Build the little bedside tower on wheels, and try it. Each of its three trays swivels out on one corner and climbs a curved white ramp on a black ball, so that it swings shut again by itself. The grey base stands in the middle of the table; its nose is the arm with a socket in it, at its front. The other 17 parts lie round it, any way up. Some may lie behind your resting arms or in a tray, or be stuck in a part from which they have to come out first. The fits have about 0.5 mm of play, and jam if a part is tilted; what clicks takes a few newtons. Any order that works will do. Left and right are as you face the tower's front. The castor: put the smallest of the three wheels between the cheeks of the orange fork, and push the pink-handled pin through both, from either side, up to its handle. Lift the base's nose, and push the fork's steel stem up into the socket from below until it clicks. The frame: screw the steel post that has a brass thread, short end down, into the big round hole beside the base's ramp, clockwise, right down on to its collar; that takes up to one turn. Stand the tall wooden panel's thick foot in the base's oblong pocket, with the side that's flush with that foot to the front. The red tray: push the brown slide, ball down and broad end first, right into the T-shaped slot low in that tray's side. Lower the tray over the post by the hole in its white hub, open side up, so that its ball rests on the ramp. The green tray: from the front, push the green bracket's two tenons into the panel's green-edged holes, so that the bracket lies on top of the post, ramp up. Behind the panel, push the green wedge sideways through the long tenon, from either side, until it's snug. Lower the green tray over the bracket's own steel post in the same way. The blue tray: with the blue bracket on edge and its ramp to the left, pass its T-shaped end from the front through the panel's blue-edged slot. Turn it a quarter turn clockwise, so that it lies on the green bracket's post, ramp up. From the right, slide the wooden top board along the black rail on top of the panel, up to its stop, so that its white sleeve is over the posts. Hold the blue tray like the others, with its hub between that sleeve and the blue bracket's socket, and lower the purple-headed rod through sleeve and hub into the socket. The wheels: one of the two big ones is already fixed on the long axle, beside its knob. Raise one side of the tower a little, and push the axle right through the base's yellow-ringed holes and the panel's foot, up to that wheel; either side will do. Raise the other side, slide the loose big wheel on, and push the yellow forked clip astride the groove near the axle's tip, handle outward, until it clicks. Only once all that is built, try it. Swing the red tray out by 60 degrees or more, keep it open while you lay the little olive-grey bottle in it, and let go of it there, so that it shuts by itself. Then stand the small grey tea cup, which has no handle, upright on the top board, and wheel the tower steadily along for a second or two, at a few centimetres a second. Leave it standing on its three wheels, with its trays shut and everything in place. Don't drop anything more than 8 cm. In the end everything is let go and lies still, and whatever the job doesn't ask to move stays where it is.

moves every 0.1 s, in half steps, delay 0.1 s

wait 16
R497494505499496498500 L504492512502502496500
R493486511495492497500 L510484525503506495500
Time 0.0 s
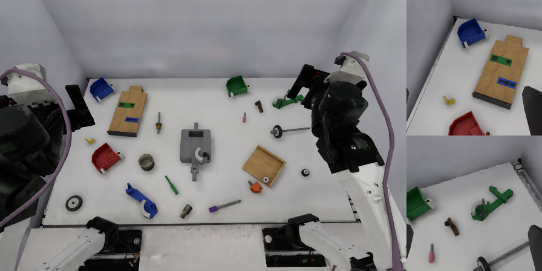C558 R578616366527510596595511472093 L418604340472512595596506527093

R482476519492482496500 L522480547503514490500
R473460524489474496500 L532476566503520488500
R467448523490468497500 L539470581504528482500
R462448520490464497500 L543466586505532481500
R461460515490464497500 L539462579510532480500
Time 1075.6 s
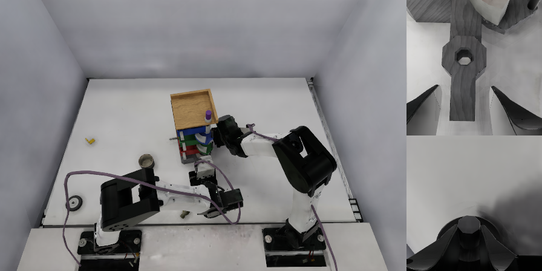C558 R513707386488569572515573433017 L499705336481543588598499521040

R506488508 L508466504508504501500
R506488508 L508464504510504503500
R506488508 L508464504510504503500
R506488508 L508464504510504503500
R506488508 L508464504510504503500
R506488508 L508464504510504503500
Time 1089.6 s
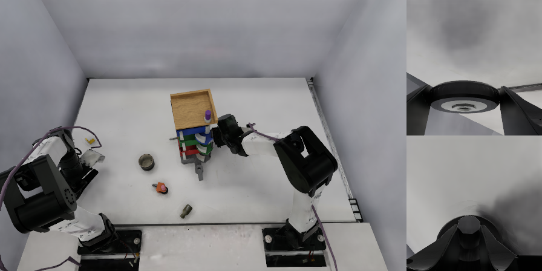C558 R513707385487570570515571431017 L385704319484597483588506453056

R498494504 L503454485493500501490
R498494504 L501468489494500502490
R498494504 L503488488493498501490
R501494504 L503500490493498498490
R501494504 L503506490492498496490
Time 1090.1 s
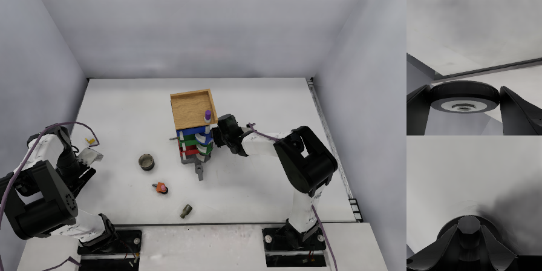C558 R513707385487570570515571431017 L386698317485597481588505452056

R501494504 L504512489492500496490
R498496504 L506516488491500492490
R498496504 L506518488491500492490
R500496503 L507518487491500492490
R501496504 L506516488491500495490
R501496504 L506514488491500495490
R498496504 L504514489493500495490
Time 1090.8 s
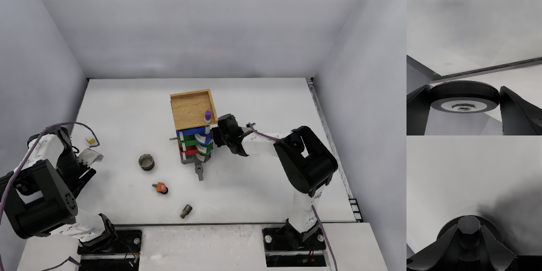C558 R513707385487570570515571431017 L386699316486597480588504452056

R498496504 L505514491493500495490
R498496504 L505514491493500495490
R500496503 L505512491493500495490
R500496503 L504512492493500495490
R500496503 L504512492493500495490
R501496504 L505512491493500495490
R500496503 L505512491493500495490
R500496503 L504512492493500495490
R500496503 L504512492493500495490
R501496504 L509514498495500491490
R500496503 L515514506497502487490
R500498503 L527516522501506479490
R498498504 L535516538505510471490
R500498503 L550512560512514460490
R500498503 L561506577517518454490
R500498503 L573502583520520448490
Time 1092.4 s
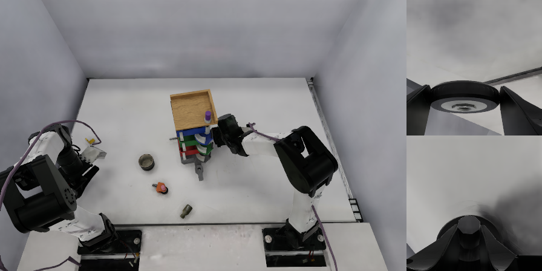C558 R513707385487570570515571432017 L389701319494598483587496451056

R500498503 L580500582521522445490
R500498503 L565502556515516458490
R500498503 L566498555514516456490
R500498503 L571494558515516455490
R500498503 L561494551513514462490
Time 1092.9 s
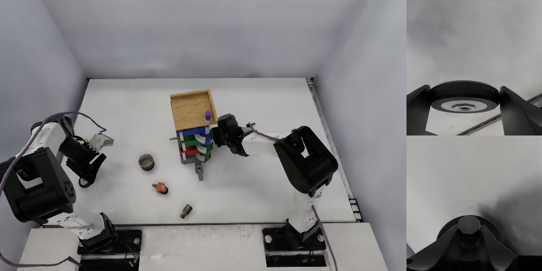C558 R513707385487570570515571432017 L399701333518598496579483441056

R500498503 L569490558515516458490
R500498503 L574486559515516455490
R500498503 L564488552513514462490
R500498503 L571484554517514456490
R500498503 L576478555517514454490
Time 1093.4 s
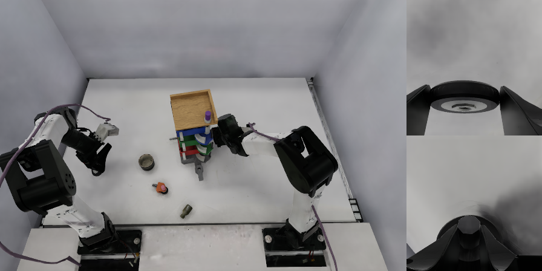C558 R513707385487570570515571432017 L408699343536593503569475432056

R500498503 L566480548515512458490
R498498504 L575482556518514455490
R498498504 L582484555520516451490
R497496502 L570486547516514459490
R498496504 L576492555518514455490
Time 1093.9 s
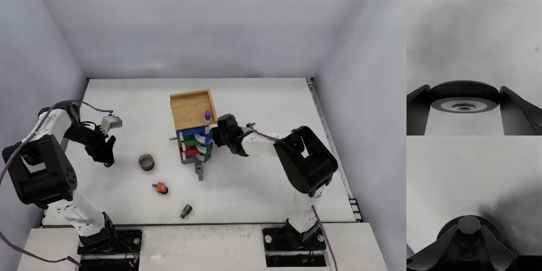C558 R513707385487570570515571432017 L418696351554584508559470425056

R497498502 L578498560521514453490
R498498504 L589508570528518448490
R497498502 L595516578532518444490
R498496504 L572508565528514455490
R497496502 L572506563530512454490
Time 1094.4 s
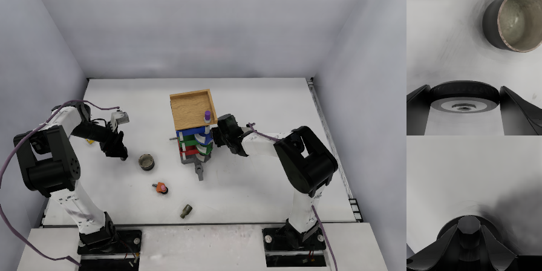C558 R513707385487570570515571432017 L429699359571569509544466417056

R497498502 L573504560531512452490
R497498502 L564502552529510459490
R497498502 L566504548528510458490
R497498502 L561502541526508459490
R497498502 L561504536523508459490
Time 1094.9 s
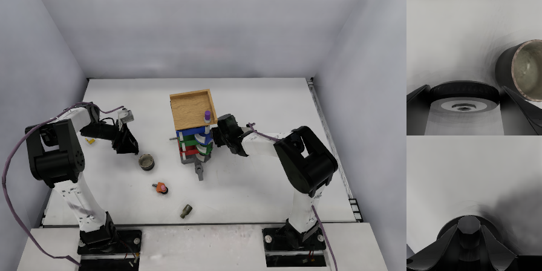C558 R513707385487570570515571432017 L438702366583554512533470410056

R498498504 L554504526517508464490
R498498504 L549502520516506465490
R498498504 L544500517512506467490
R497498502 L541500513512504467490
R497496502 L541502511511504469490
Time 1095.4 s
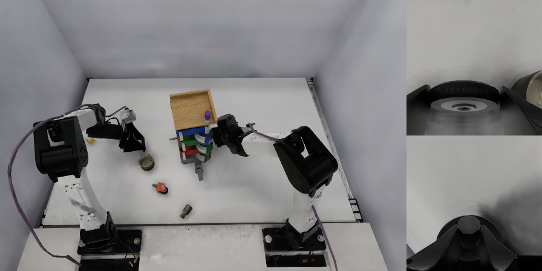C558 R513707385487570570515571432017 L444703370590542513526474407056

R497498502 L539500510510504471490
R497498502 L539500510510504471490
R497498502 L537500509509504473490
R497498502 L532500505506504475490
R497498502 L525500503503502478490
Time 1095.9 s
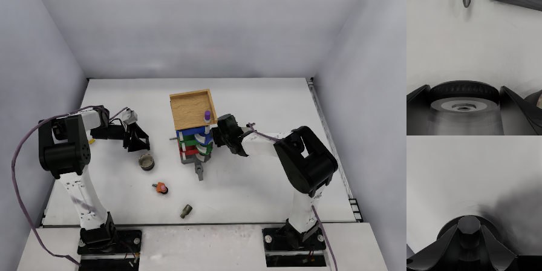C558 R513707385487570570515571432017 L448704372593534513522478405056

R497496502 L520500500502502480490
R497496502 L518500501502502483490
R497496502 L517500499500502484490
R497498502 L517500499499502486490
R498498504 L516500500499500486490
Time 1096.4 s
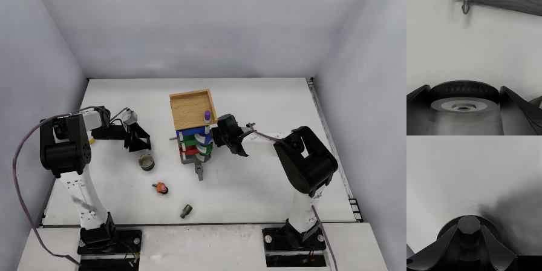C558 R513707385487570570515571432017 L449704372594532513521479404056

R498498504 L516500500499500486490
R498498504 L516500500499500486490
R497498502 L517500499499500486490
R497496502 L517500499499500486490
R497498502 L516500498499500486490
R498496504 L516502498497500487490
R497496502 L516500498497502487490
R497498502 L516500498497502487490
R497496502 L516500498497502487490
R498496504 L514502499497500487490
R497498502 L514502499497500487490
R497498502 L514502499497500487490
R497496502 L520502497497500487490
R498496504 L528502496497500487490
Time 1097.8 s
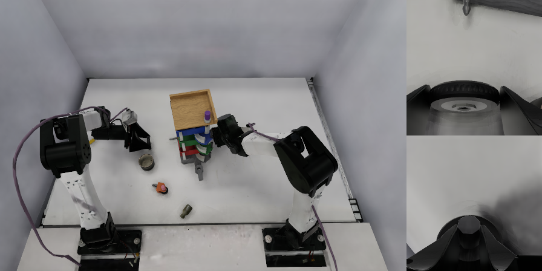C558 R513707385487570570515571432017 L449704372594531514521480404056

R498496504 L525502496497502487490
R498498504 L520502497497502492490
R497498502 L508502497498502494490
R497498502 L497502500498500494490
R497498502 L497502500498500494490
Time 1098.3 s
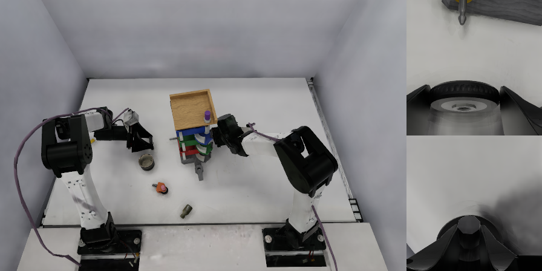C558 R513707385487570570515571432017 L451703372595528513519479404056

R497498502 L500502500498500494490
R497498502 L500502500495500494490
R497496502 L500502500495500494490
R498498504 L498502501495500494490
R498496504 L500502500495500494490
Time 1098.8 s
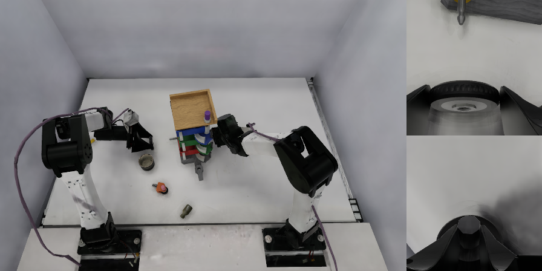C558 R513707385487570570515571432017 L451703372595528513519480404056

R497496502 L500502500495498494490
R497498502 L500502500495498494490
R497498502 L500502500495498494490
R498498504 L498502501496498495490
R497496502 L500502503496498495490
R497496502 L500502503495498494490
R497498502 L500502500496498495490
R497496502 L509500505496498495490
R497498502 L519500508496498495490
R497498502 L533500512498500494490
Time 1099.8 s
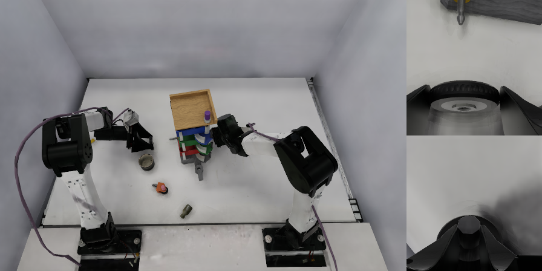C558 R513707385487570570515571432017 L451703372595528513519479404056

R498496504 L540498515
R498498504 L542498515
R498498504 L536498513
R497498502 L526498513
R497496502 L520498512
